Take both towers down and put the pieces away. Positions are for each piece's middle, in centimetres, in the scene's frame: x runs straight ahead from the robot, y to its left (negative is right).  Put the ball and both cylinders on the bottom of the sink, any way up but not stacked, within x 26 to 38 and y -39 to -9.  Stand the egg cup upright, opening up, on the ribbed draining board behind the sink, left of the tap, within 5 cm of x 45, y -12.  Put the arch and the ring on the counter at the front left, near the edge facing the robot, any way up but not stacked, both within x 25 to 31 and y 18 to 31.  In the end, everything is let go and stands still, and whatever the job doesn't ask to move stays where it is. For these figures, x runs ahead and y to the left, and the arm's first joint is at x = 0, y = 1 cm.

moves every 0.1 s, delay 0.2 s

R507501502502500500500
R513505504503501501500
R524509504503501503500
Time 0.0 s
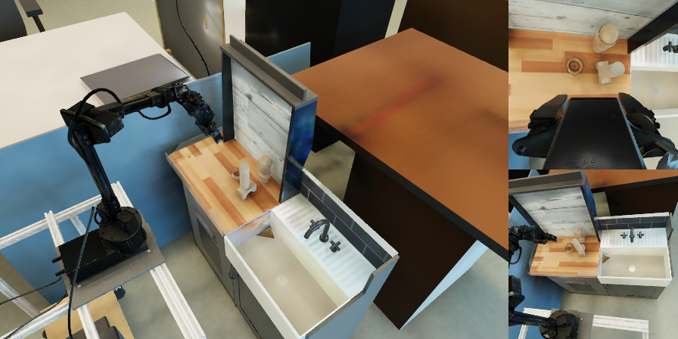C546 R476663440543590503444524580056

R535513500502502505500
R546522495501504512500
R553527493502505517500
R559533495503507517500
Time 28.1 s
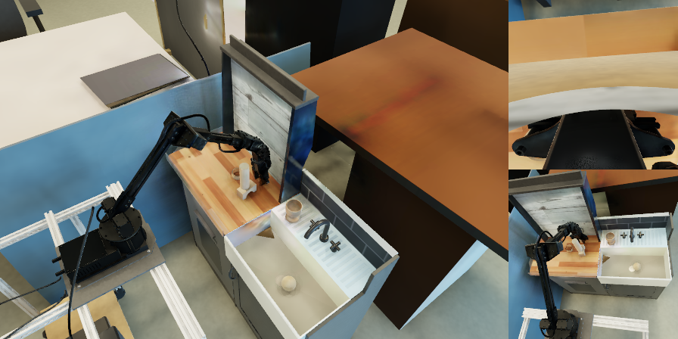C546 R510714443508600503450501586028

R501483500
R501486499
R502492501502500499500
R505495503503500498500
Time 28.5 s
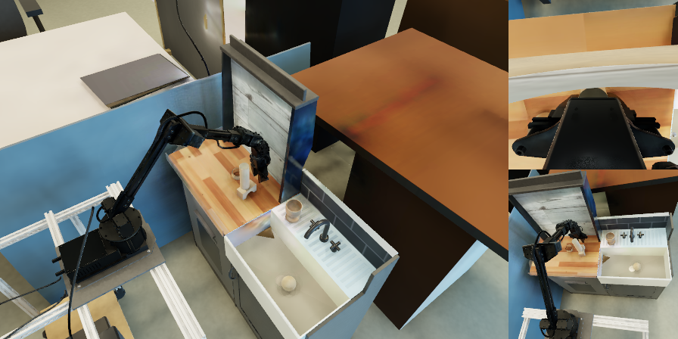C546 R509709442507600503450501586028

R504496502
R503496501
R503496501
R503496501
R502497501
R502496502
R503496501
R503496501
R503497501
R503496501
R503496501
R503496501
R503496501
R503497501
R503496501
R503496501
R503496501
R503496501
R503497501
R503496501
R503496501
R503496501
R503496501
R503496501
R503497501
R501491499500500500500
R498487498499500501500
R499474496500502501500
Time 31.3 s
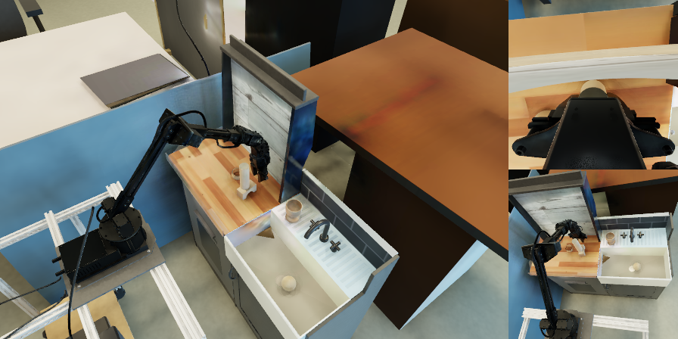C546 R509708442507600503450501586028

R501463493500504500500
R500450487500505498500
R498442483501506498500
R498447474501507498500
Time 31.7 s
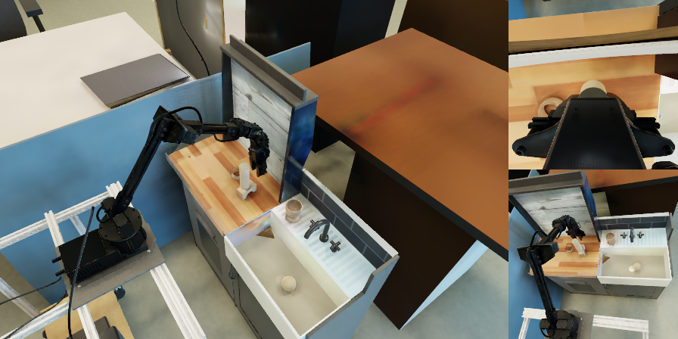C546 R507699441505600501451502587028

R500457466501509497500
R503478454502511496500
R506492447503512495500
R506510442502515496500
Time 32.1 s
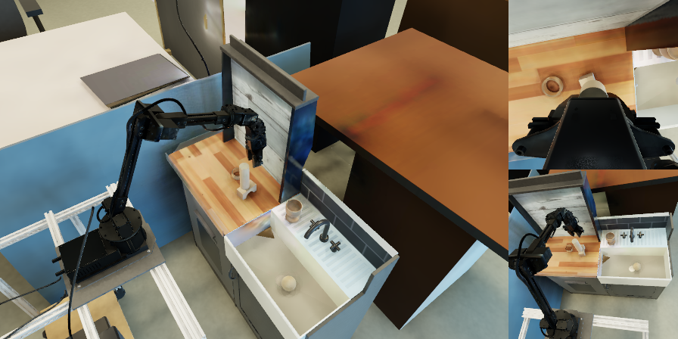C546 R505682432506600501458502591028

R507522438501517497500
R505538438499518501500
R504549440499518503500
R506552444499517502500
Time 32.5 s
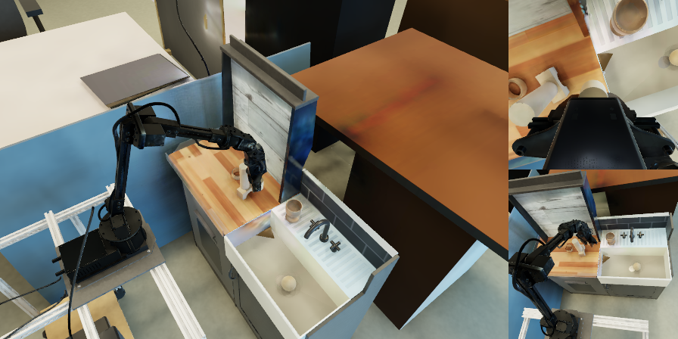C546 R506688411510599501475501597028

R505554446499517503500
R513552452500515501500
R519552455500513499500
R516553460500510500500
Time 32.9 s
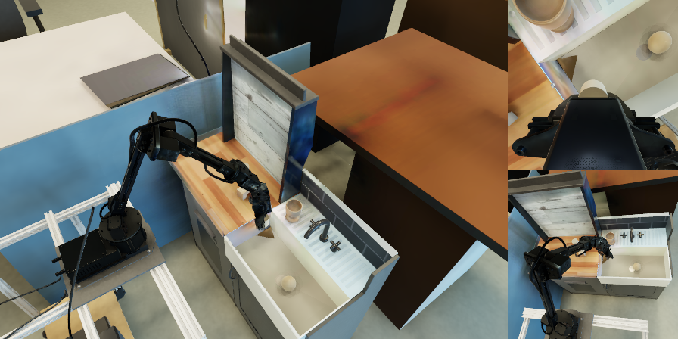C546 R509706393511599500495501600028

R514553466500508500500
R509546475500506501500
R506539484500503501500
R504527490
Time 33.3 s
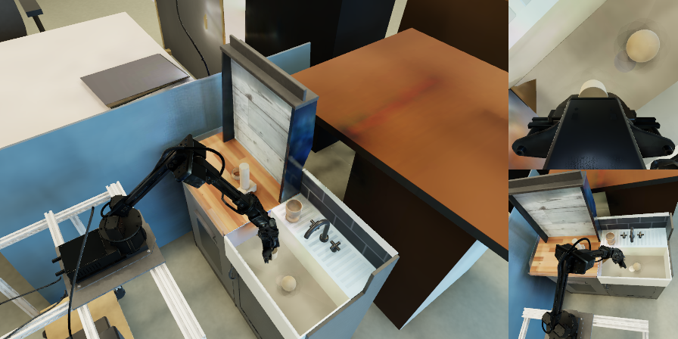C546 R515725380512599499509500600028

R503520494
R502513497
R503509497
R500504499500500500516
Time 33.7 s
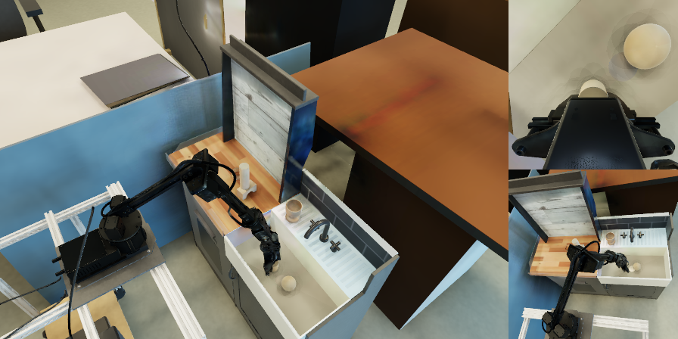C546 R516735378510599498511500599028

R499500500500500501517
R500499499500500500510
R502499499
R502500499
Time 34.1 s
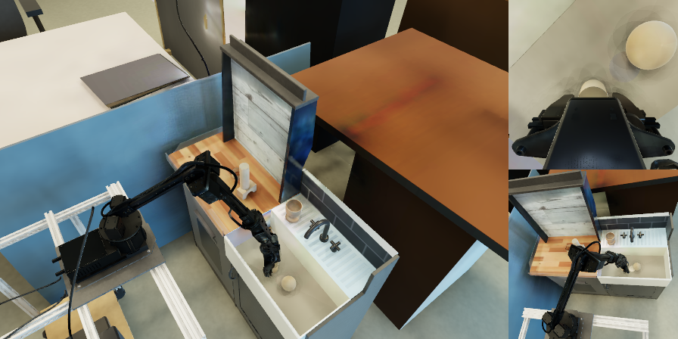C546 R516737378510599498511501599043

R502500499
R502499499
R502499499
R502499499
R501499499
R502500499
R502500498
R502499499
R502499499
R502499499
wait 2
R502499499
hold
R498493499500500501500
R495486501501501502500
R497480501
R499474501
R499466507500498499500
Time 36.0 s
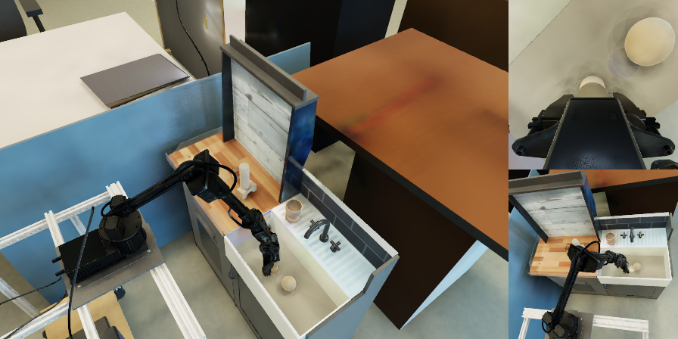C546 R515735378508600498510501599043

R497460513500495499500
R492452522500488500500
R488446529500481501500
R485445538501475501505
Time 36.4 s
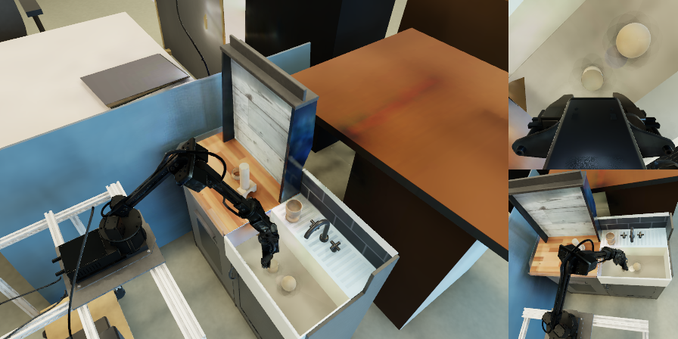C546 R513722379507600498507502600043

R482447542501470501505
R484449546500467499500
R489449550501466498500
R484453553501465500500
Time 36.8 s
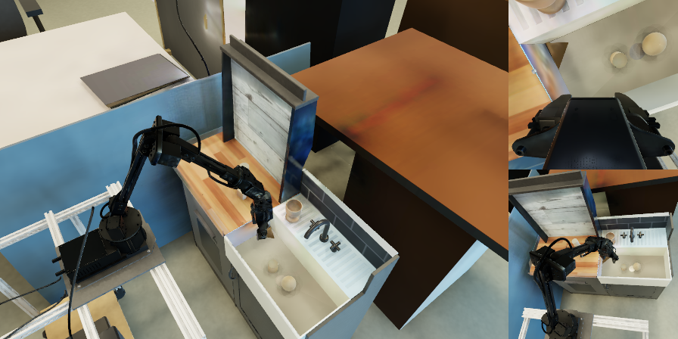C546 R508702391503600498471503596048

R481457554501465501500
R481459557501468501500
R481462560501471501500
R483478555500479502500
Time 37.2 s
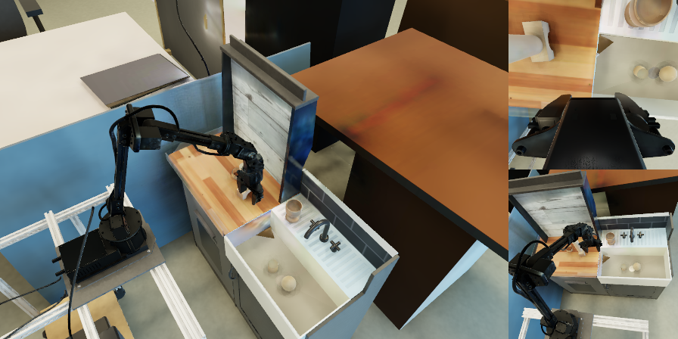C546 R501686409500600497431502572048

R487493551499486503500
R494507540500491501500
R499518531502495500500
R496522514500498501500
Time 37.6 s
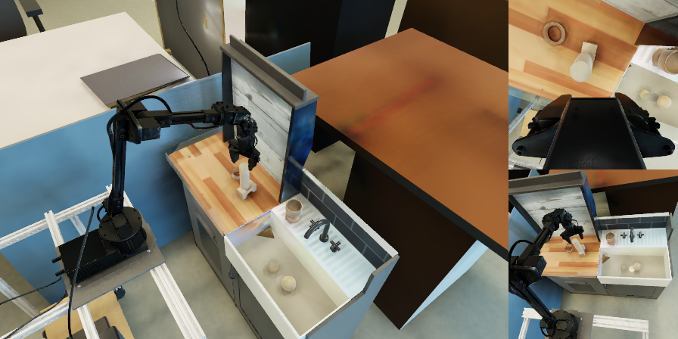C546 R497676428500600497414501552048

R493523503499500503500
R495512498
R498502497499501501500
hold
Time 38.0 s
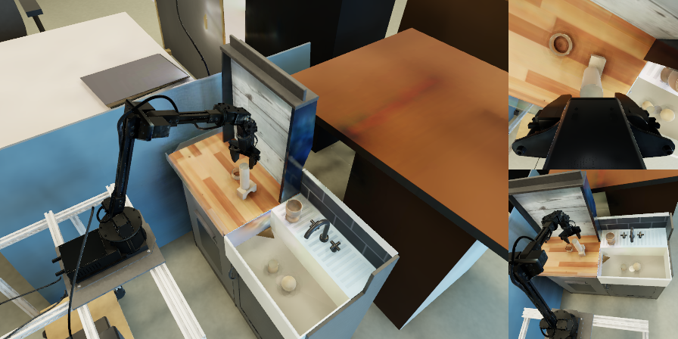C546 R497682432500600497413501549048

hold
hold
hold
hold
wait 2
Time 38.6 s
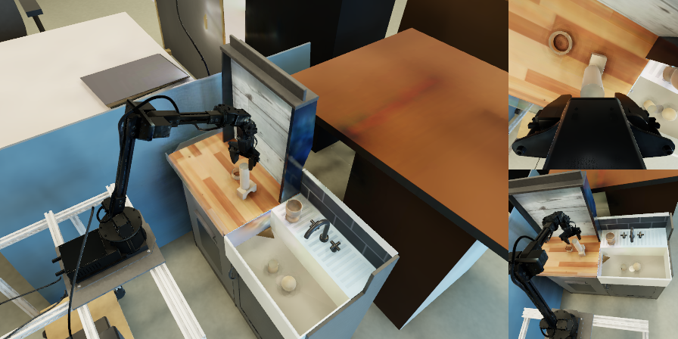C546 R497683432499600497413501549048

hold
R502504502501500500500
R504509504502501500500
R502515502501501500500
R498521498499501502500
R497519498
R498516499
R499511500
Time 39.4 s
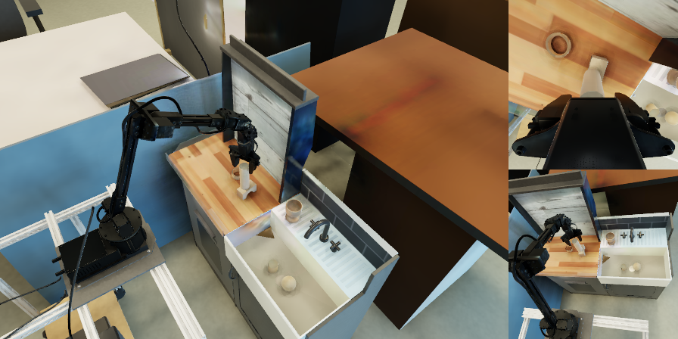C546 R497688432499600497413501550048

R499508500
R500505500501500500474
R500503500501500501474
R500502500500500501486
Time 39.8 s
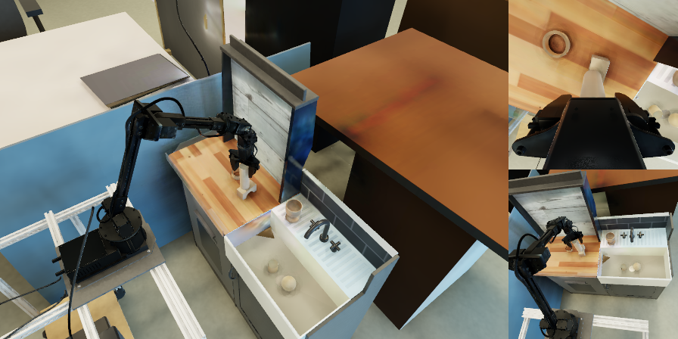C546 R497691432499600497413501550042

R500502500500500501494
R500502501500500500494
R500502501500500500494
R502490502501500499504
R505478504502500498500
R505476503
R504478503
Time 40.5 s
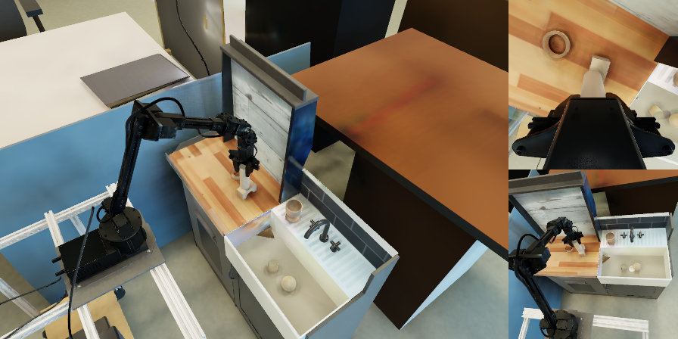C546 R496691432498600496413500550029

R505480502502500498500
R504485502
R503492501
R502499501
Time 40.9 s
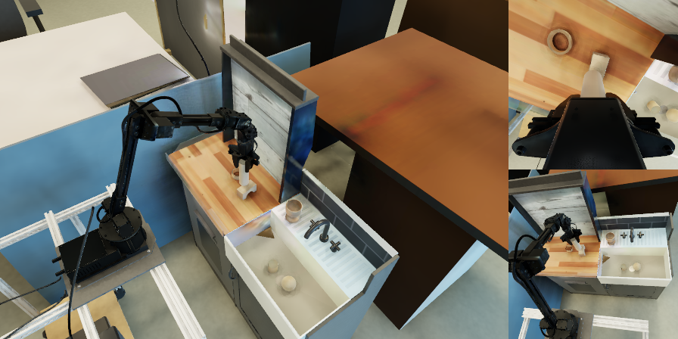C546 R496686432498600496413500550029

R502499501
R502497501
R503497502
R503497501
R502498501
R502497501
R502497502
R503497502
R503497501
R502497501
R502497502
R503497501
R503497501
R503497501
R502497502
R502497502
R503497501
R503497501
R503497501
R502497502
R502498501
R502497501
R503497502
R502497502
R502497502
R504498493500501499500
R505498485
R509498474501502499500
R513496464500504498500
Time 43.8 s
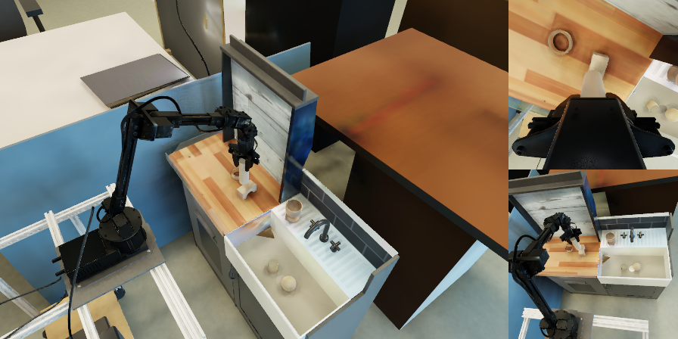C546 R496685432498600496413500550029

R519498450500509498500
R521501442501513498500
R521516437499518499500
R518530436498521501500
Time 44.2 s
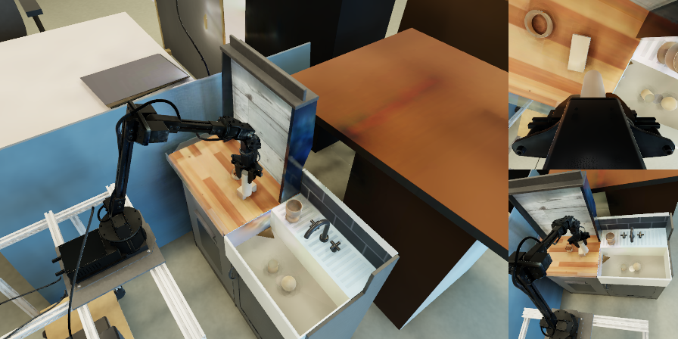C546 R500686419498600497417500555029

R514543444499520502500
R511551452499520502500
R505555466499516502500
R501555478499511502500
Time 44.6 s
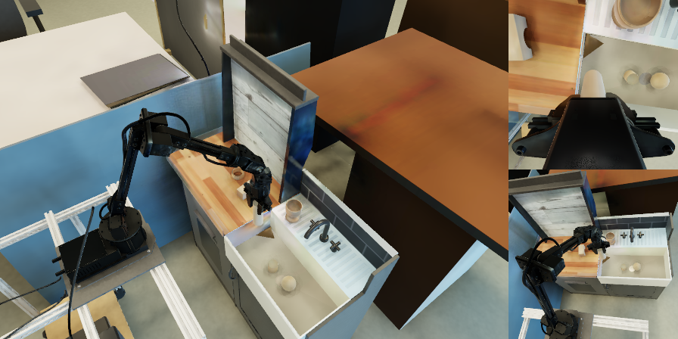C546 R507696399500600498433501574029

R503543488499507501500
R508532494500503499500
R508523497
R505517497
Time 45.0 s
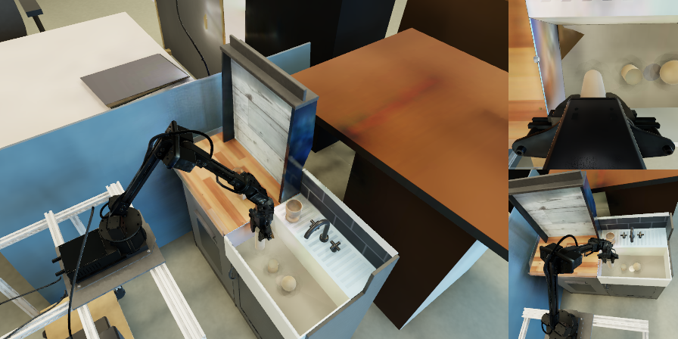C546 R508715392498600498444501583029

R503511498
R504507498
R502503499500500500516
R500499500500500501516
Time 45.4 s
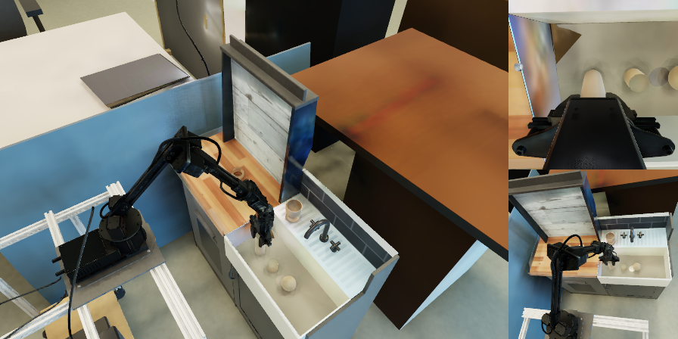C546 R509721392498600498444501583029

R501498500500500500510
R503499499
R503499499
R503499500
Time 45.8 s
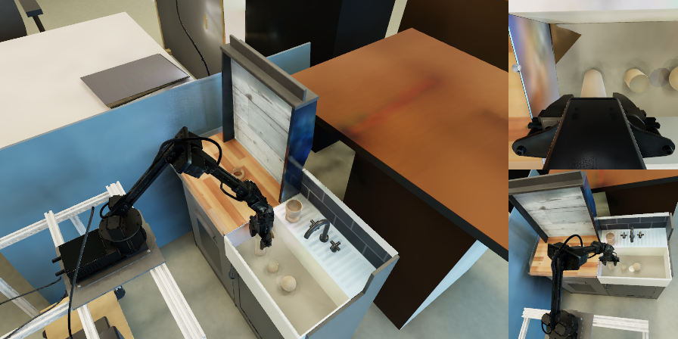C546 R509721392498600498444501583044

R503499499
R503499500
hold
R503499499
R503499499
R503499500
R503499499
R502499500
R503499500
R503499500
R503499499
R503499499
R503499500
R503499499
R503499499
R503499499
R502499500
R503499500
R503499499
R503499500
R502499500
R499492499500500501500
R496485499
R497477499
R500471499
R498469512
R494468525500498499500
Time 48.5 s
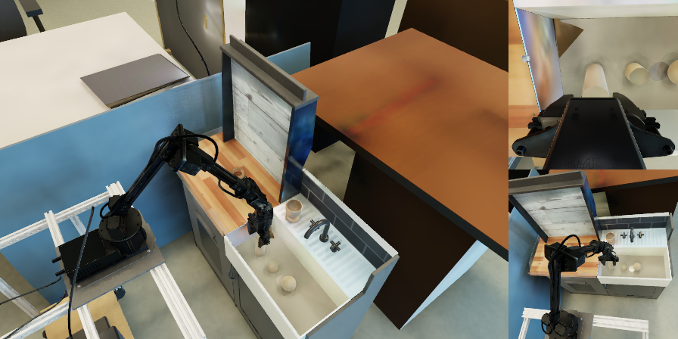C546 R507717391496600497444500583044

R493469544501496498500
R493471563502495496500
R485485570501492498512
R478496573500490501512
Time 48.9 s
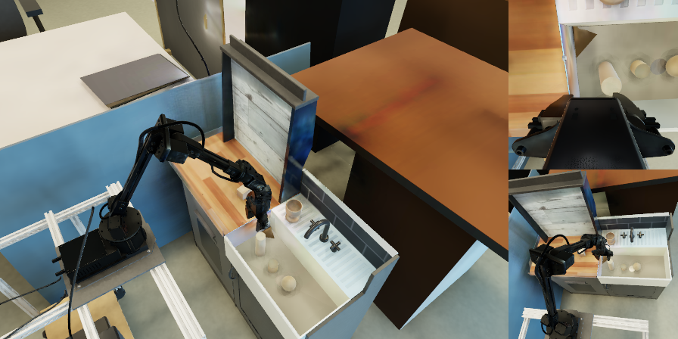C546 R505706400496600497446500584044

R475500573500491502507
R476499574501491500500
R475504570500491501500
R476506566499492501500
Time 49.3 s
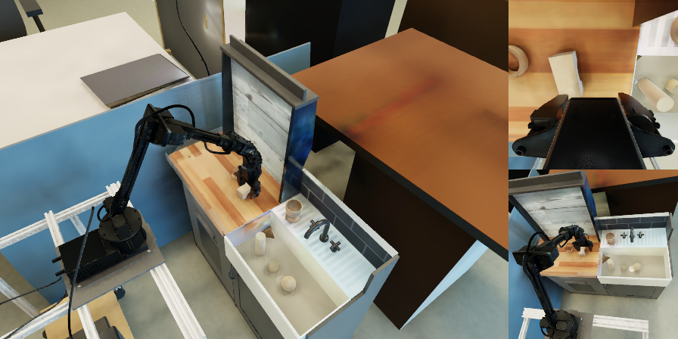C546 R499701426498600498441501581056

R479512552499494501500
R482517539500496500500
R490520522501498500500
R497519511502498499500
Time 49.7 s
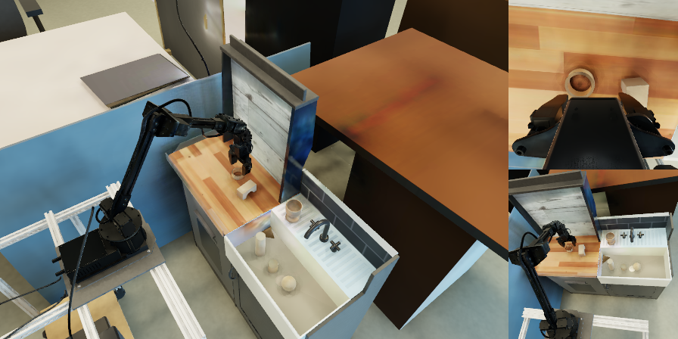C546 R492703448498600498436501577056

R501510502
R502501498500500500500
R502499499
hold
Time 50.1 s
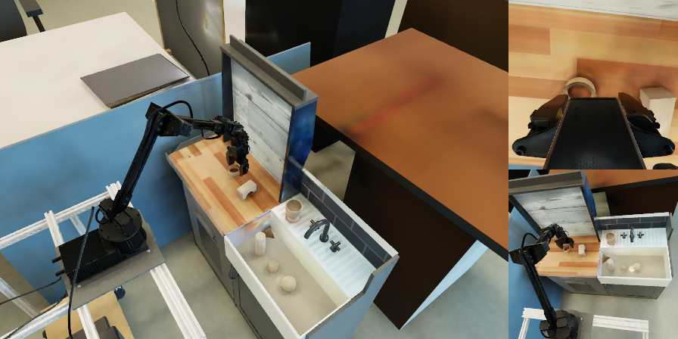C546 R491708451499600498435501576056

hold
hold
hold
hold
